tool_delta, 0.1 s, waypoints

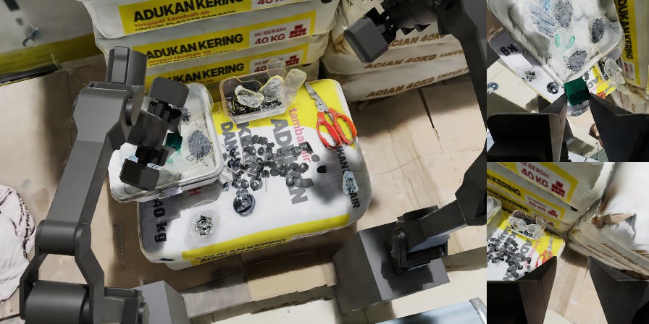R 232 646 508, -13 85 51, 78 -23 58, 39. L -127 789 347, 30 93 22, 33 -32 89, 23. Camera 1025, 0 93 36, 100 0 0

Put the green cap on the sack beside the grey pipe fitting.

R500500500500500501501 L446513566503496514493
